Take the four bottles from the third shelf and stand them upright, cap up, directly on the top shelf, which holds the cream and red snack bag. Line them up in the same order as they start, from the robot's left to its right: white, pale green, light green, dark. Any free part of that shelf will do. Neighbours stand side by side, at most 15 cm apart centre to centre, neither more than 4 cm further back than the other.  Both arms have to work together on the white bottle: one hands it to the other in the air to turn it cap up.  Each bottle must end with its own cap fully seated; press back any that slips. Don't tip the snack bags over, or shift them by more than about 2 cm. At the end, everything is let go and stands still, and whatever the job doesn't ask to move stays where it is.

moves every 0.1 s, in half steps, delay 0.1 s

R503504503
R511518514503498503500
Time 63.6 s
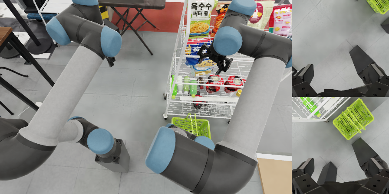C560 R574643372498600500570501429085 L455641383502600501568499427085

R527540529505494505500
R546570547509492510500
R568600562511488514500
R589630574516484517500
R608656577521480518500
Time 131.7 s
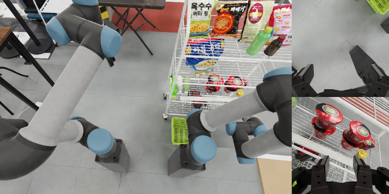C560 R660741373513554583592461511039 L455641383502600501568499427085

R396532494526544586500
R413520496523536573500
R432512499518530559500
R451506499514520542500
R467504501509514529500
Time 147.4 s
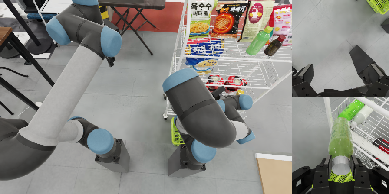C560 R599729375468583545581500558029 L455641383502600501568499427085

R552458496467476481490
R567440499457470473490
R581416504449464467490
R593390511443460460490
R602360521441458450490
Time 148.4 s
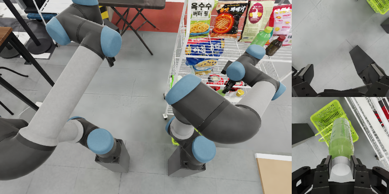C560 R623696380500600492557507582029 L455641383502600501568499427085

R548280567465468438490
R539250577466466432490
R527298563475472446490
R515284566477472444490
R503280565480474443490
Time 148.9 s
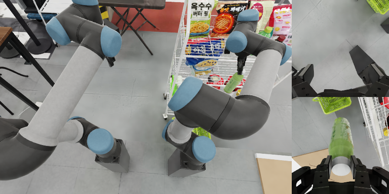C560 R631663389533592477545506589029 L455641383502600501568499427085

R495270565482474441490
R486270563486474442490
R480288556490478447490
R478322546492482457490
R480368536494486466490
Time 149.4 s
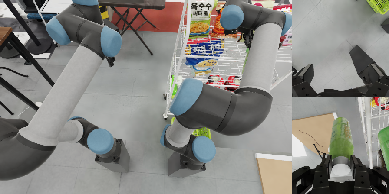C560 R630630398561576477534502594029 L455641383502600501568499427085

R485416524497492478490
R491452514497494488490
R496478509499498494490
R497492507
R499498504
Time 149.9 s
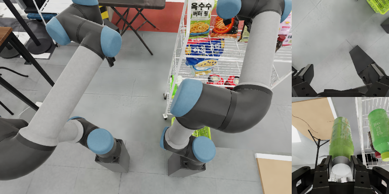C560 R628617401570568478530500596029 L455641383502600501568499427085

R499500504
R499502504
R499502504
R499502504
R501502504
R501502504
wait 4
R501502512501494506490
R502500524503490512490
R500500537503488520490
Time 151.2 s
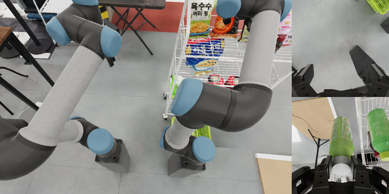C560 R628617402570568479529500596029 L455641383502600501568499427085

R502500543504486524490
R503500547504484526490
R503500549504484528490
R504500551504482528490
R504500551504482528490
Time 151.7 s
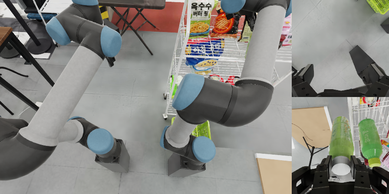C560 R628617408563576485522502598029 L455641383502600501568499427085

R504500551504482528490
R504500551502484528490
R504500551502484528490
R503500549502484528490
R503502549502484528490
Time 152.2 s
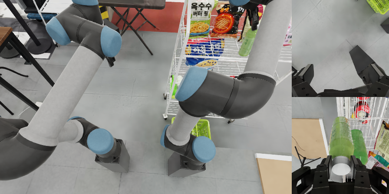C560 R628617416552585491513502599029 L455641383502600501568499427085

R503504549504484528490
R504508544504484526490
R503510540503486522490
R503514530502490516490
R503516522501494512490
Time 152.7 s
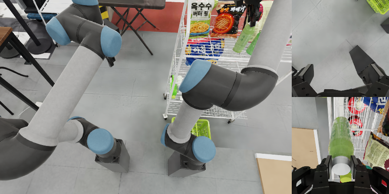C560 R629617423541591497504502600029 L455641383502600501568499427085

R502520516502496508490
R503526514
R502526510
R501526506
R502522501
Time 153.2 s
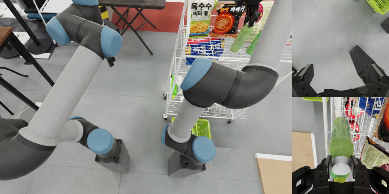C560 R629620426538593498502501600029 L455641383502600501568499427085

R502516500
R501510498500500500514
R499504496500500500508
R499502496500500500508
R499498496500500500508
